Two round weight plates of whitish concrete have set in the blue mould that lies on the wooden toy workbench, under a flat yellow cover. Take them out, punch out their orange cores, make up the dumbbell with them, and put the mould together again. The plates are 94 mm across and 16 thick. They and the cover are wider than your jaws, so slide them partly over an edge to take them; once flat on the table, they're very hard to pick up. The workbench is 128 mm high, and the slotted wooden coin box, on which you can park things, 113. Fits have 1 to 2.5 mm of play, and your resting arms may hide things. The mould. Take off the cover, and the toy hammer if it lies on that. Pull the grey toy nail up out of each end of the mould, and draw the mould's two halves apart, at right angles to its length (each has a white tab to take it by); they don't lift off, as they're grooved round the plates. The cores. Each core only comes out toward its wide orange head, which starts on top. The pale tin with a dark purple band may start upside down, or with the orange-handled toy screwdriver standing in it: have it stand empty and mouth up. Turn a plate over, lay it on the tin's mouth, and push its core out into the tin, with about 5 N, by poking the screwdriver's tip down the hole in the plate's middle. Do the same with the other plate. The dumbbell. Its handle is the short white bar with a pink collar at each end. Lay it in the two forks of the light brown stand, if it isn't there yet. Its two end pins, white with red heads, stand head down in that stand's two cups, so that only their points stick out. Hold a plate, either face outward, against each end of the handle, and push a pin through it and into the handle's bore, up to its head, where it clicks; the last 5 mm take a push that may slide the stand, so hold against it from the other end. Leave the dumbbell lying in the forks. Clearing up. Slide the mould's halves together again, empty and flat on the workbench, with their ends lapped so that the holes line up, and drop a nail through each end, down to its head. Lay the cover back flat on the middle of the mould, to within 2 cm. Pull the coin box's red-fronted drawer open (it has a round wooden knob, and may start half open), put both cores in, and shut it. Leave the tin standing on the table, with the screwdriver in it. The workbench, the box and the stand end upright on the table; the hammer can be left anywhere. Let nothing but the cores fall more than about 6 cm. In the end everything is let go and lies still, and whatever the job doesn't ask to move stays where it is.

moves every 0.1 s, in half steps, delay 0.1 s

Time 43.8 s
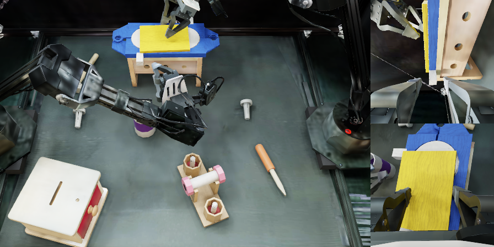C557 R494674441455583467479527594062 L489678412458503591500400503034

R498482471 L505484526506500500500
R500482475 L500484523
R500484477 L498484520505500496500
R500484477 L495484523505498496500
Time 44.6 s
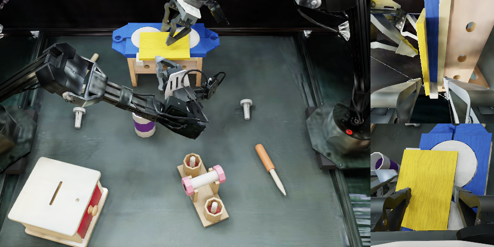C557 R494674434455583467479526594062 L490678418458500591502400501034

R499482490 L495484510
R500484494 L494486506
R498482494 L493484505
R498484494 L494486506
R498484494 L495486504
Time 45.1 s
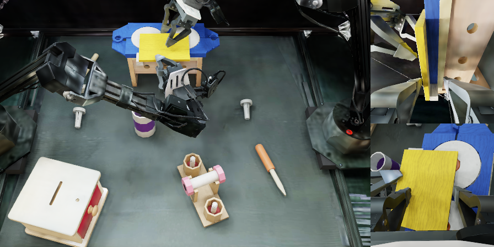C557 R494674433455583466478526594062 L490678419458500591502400501034

R499482496 L495486504
R499488498 L495486504
R501492502 L497488503
L498488501
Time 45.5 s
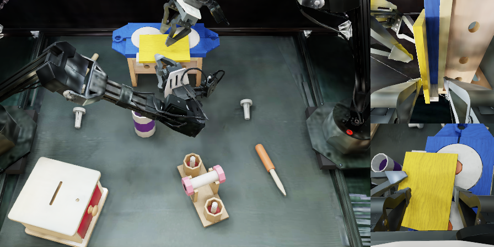C557 R494672432454583467478526594062 L489678420458499591502400500034

L498490501
L500494500
hold
hold
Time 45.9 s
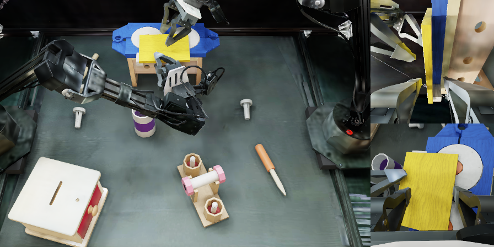C557 R494672432455583466478526594062 L489676420458499591501400500034

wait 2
L500500500500500500466
L502500499499500498466
L500500500500500500480
L500506500498500501493
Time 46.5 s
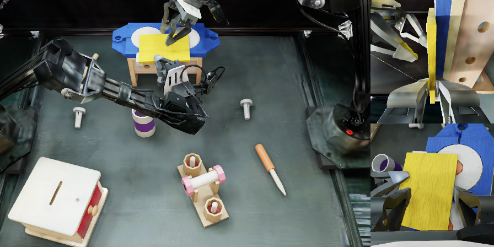C557 R494672432454582466478526594062 L489676420458499591500400499008

L502506499498500501493
L502504499498500501493
R498480505 L496474495498508501493
R498456513 L493442492498516501493
R499436515 L474422467500528500493
R500426519 L459418444502538499493
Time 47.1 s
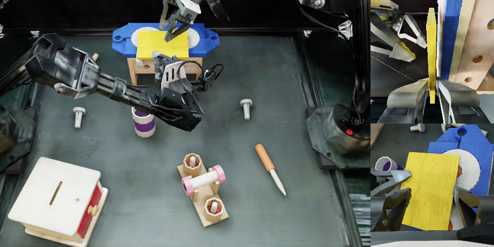C557 R493665433454582466477526594062 L486669419464501593500400501008

R502428516 L453442427502542499493
R502436512 L451462428503540501493
R501446508 L454480440503532501493
R503472508 L450488443503530501493
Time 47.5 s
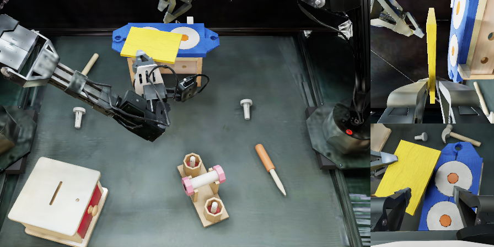C557 R493651434454582467477525594062 L478661407486501599499400501008

R500498506 L447492440503532503493
R501510508 L452494441501532504493
R501514508 L453498438501532502493
R501512508 L449500439503532503493
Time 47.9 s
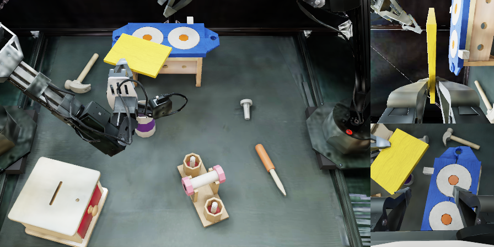C557 R494649434454582467477525594062 L470659397505502600499400502008

R501514508 L452504441503530503493
R500510506 L451504439503530503493
R499506504 L447506438503532503493
L450506441503530503493
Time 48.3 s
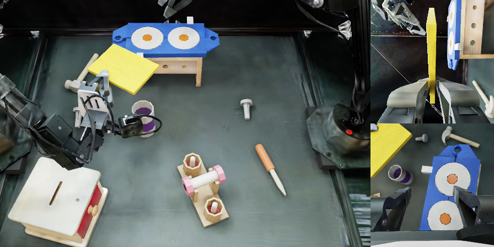C557 R494651435454583467478526594062 L461658387523502597498400502008

L450506441504530505493
L447506440504530505493
L450504443506530504493
L448504442507530502493
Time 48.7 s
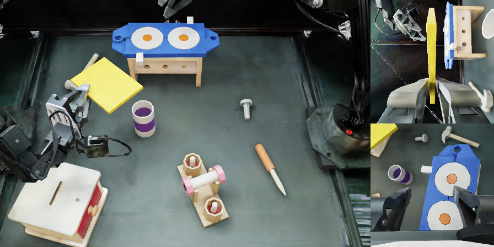C557 R494651435454583467478526594062 L452659376541503591499400503008

L445504441507530502493
L448504442507530502493
L448506442508530504493
L448510442508530504493
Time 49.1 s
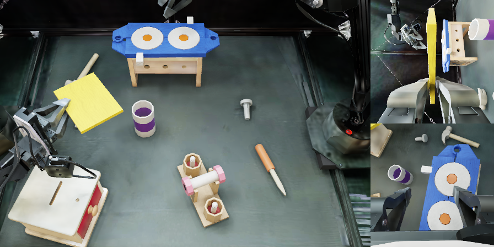C557 R494651435454583467478526594062 L443659366557503582499400504008

L449510446509528501493
L449514444509530501493
L449520444509530501493
L451520445509528501493
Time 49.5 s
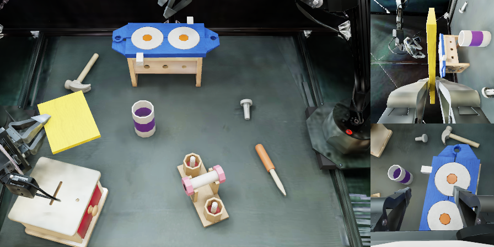C557 R494651435454583467478526594062 L435661355571504570500400505008

L452532449511528500493
L453542451512530498493
L459544455512530498493
L465550461510528499493
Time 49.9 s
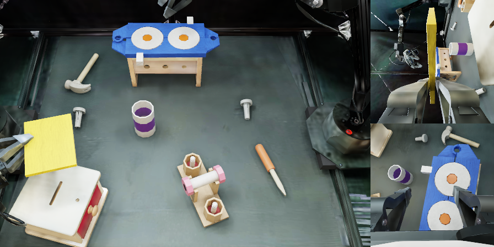C557 R494651435454583467478526594062 L427667345583504556501400506008

L473552471510526499493
L478550478512522498493
L482542485512518498493
L487528494512512498493
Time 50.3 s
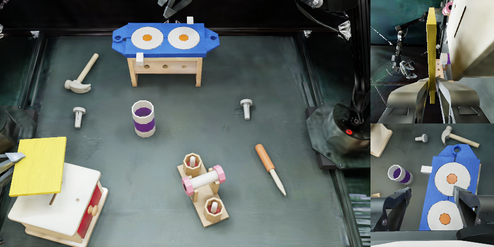C557 R494651435454583467478526594062 L422675340589505545502400506008

L494524502511508496493
L498522507511506496493
L498522507511504496493
L498520507511504496493
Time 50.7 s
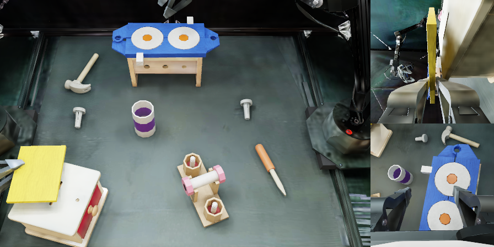C557 R494651435454583467478526594062 L422679339591505541503400505008

L498518507511504496493
L498518507509504497493
L499516509511504496493
L501512508511504496493
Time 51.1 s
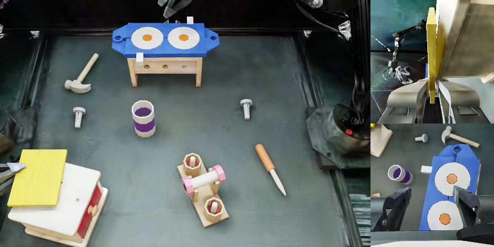C557 R494651435454583467478526594062 L421683338592505539503400505008

L501506510511502496493
L501504508509502497493
L501504508509502497493
L501502508509502497493
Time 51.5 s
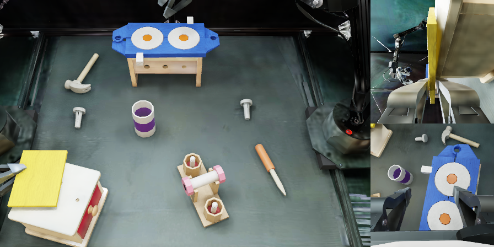C557 R494651435454583467478526594062 L421683338592504539502400505008

L501502508509502497493
L500502506506500498493
L500502506
L500500506
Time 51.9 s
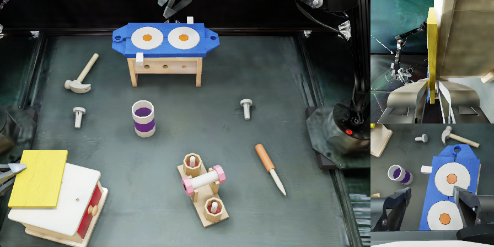C557 R494651435454583467478526594062 L421683338593501538501400501008

L499500504
hold
hold
hold
R530500496505498496475
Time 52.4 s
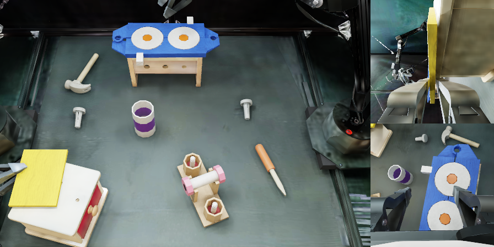C557 R494651435454583467478526594062 L421683339593501538501400501008

R560500490507496491475
R572496488509494490486
R580492491514492486500
R586498491519490481500
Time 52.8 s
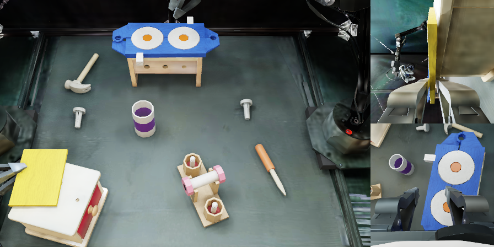C557 R503652434460587470476522595038 L421683339592501538501400501008

R579500489518490479500
R573510508519490476500
R572526524520490472500
R555528525515492476500
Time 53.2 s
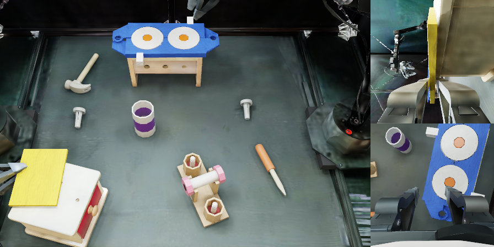C557 R515653435474594478474515595038 L421683339592501538501400501008

R535516515518452496500
R518506504523410511500
R511504502524390519500
R509504501524386519500
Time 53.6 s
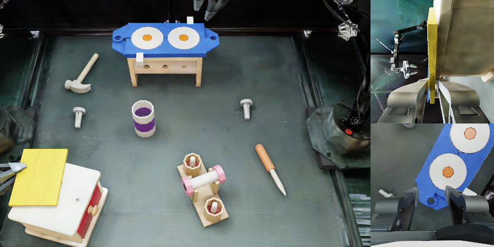C557 R519655436479596481433500574038 L421683339592501538501400501008

R507504502524386521500
R506504504525386523500
R504504505525386523500
R502504506525386523500
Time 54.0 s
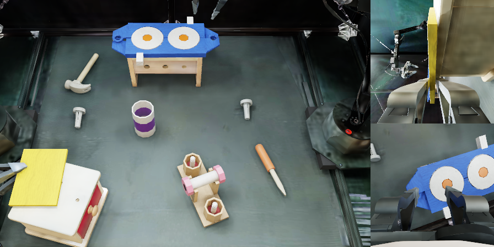C557 R520655436480596481402481507038 L421683339592501538501400501008

R501502504525384523500
R501500504525384523500
R499502503525384523500
R499502503525384523500
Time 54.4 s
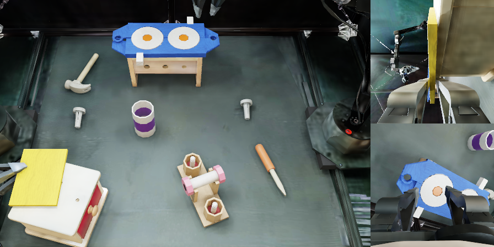C557 R520655437480596481428472436038 L421683339592501538501400501008

R498502501525384523500
R500502500525382523500
R497502499525382523500
R497500497525384523500
